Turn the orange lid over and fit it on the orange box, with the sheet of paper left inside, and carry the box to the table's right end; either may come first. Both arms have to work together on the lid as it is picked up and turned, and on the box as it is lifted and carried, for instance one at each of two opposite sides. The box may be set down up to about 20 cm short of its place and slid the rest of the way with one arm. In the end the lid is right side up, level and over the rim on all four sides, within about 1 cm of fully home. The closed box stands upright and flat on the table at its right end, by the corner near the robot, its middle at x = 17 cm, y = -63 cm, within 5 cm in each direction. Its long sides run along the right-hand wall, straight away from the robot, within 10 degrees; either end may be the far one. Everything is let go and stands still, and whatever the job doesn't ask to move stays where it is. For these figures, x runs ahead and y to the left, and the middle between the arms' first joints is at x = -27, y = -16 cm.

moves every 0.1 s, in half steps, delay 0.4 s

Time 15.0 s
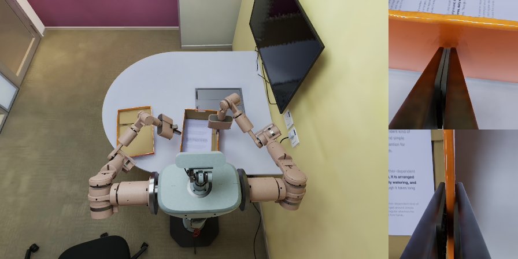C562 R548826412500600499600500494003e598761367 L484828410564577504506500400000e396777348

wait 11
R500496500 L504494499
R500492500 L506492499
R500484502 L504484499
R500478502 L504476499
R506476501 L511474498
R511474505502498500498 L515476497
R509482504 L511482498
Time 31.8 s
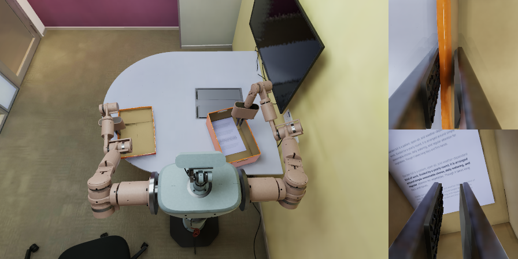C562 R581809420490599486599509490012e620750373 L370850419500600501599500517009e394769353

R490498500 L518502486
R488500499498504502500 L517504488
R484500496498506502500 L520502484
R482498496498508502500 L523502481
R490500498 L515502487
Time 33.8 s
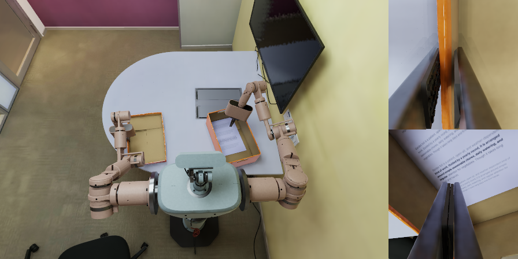C562 R568808417482597482594512468000e612750373 L390850406500600501599500515009e409785340

R488500497 L517502489e493512484
R488500497498504502500 L519502488500504500491
R486500497496506501500 L522500486
R482500496498506502500 L526502485
R488500497 L517502489
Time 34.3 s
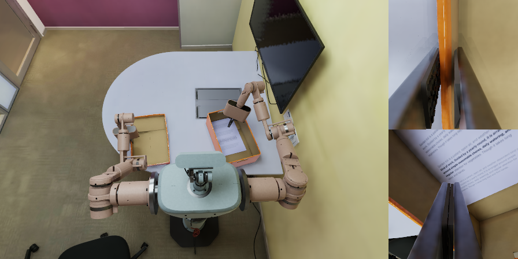C562 R565809416481596481592511464000e610751373 L395851404500600501599499515009e412787338

R488500497498504502500 L519500490e494508488
R484500496498506502500 L523500489e495510487
R482500496498506502500 L523502487500504500491
R488500497 L517502489
R488500497498504502500 L519502490
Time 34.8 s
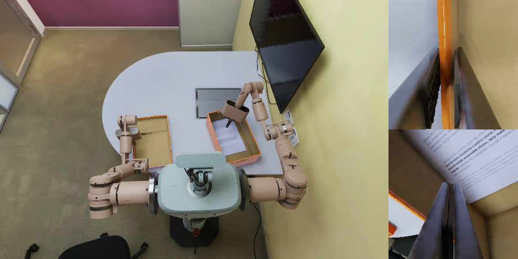C562 R561808415479595479590511458000e608751373 L400850400500600501599500515009e414789335

R486500497498508502500 L523500489
R484500496498508502500 L527500488e496508491
R488500497 L518500492e485506493
R488500497500502502500 L516502491498504500492
R484500496498506502500 L521502490
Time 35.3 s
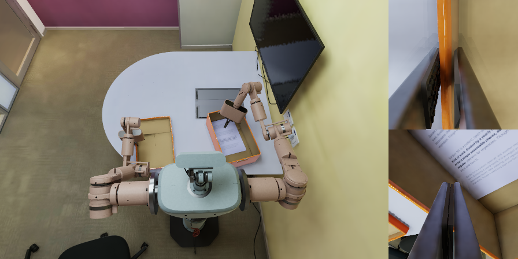C562 R558808415477595479588511454000e607752373 L405850398500600501599500514009e415791332

R482502496498506502500 L525502489
R488500497 L520500492
R488500497498504502500 L520500492500504500491e489506493
R486500497498508502500 L525500491e486506491
R482500496498506502500 L525502489
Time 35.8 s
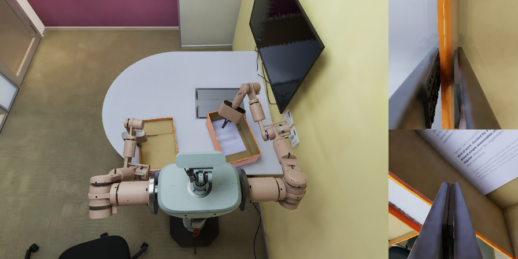C562 R554809414475594478586511450000e605752373 L411851396500600501599500513009e415792330

R488502497 L516502493
R488500497498504502500 L518502494
R486500497498506502500 L524500493
R482500496498506502500 L528500492e493502496
R489500495 L520500494e482502498
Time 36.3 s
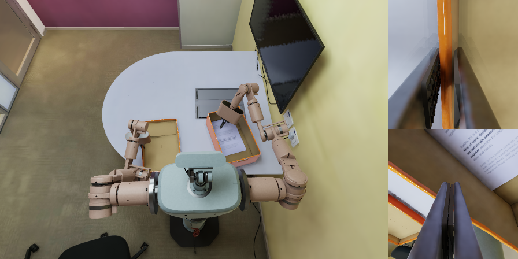C562 R551809413473594478583511446000e603753372 L417851394500600501599500512009e416793329

R489500495498504502500 L515500495
R486500497498506502500 L523500497500504500492
R482500496498506502500 L528502496
R488502497 L519502496
R488502497500504502500 L519500496e487500503
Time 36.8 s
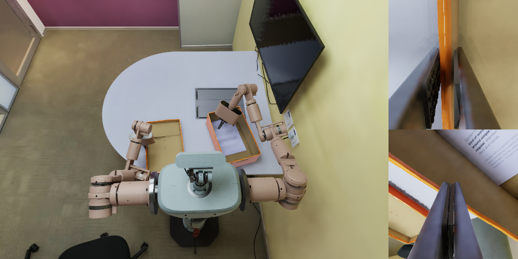C562 R548809412471593477581511442000e601754372 L423850393500600501599500512009e416794328

R484500496498506502500 L523500497e487498505
R484500496498506502500 L525502498
R488500497 L517500498
R485502494498504502500 L513500499500504502492
R477500495496508501500 L515500499e486498507
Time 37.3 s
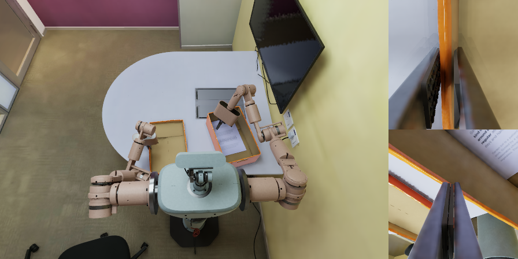C562 R544809412469592477578511438000e600755372 L429850393501600501599499511009e417794328

R475500494495510503500 L511500498500502500531e480498508
R475502492497508503500 L502502498498500500531
R475502492498508502500 L500492500498500500534
R473502492496508501500 L498480502500500500521
R477502495497508503500 L500476500500500500528
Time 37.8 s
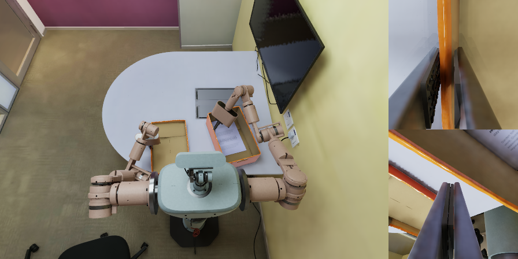C562 R539809410466591477573510433000e597756371 L433851392500600500600500509032e416793329

R480500496497506503500 L502472500500500500522e485494511
R485500494498506502500 L500474502502500500506e481494512
R481500494498506502500 L498478502502512490500
R477502493498508502500 L500478500502524480500
R475502494496508501500 L498478502505526479500
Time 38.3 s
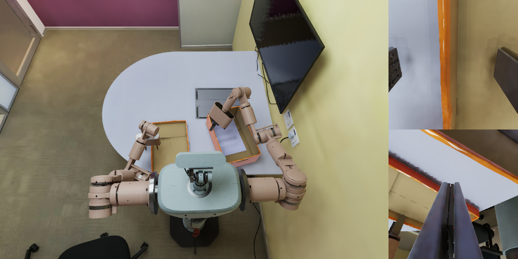C562 R534810409464590477569510428000e595757370 L433847391500600499599500510081e414793330

R475502494495508503500 L500480502507526479500
R475502492497508503500 L498488500507526479500
R477502493498508502500 L498494500507528479500
R475502492496508501500 L496498499509528477500
R475504492498508502500 L496502499511526478500
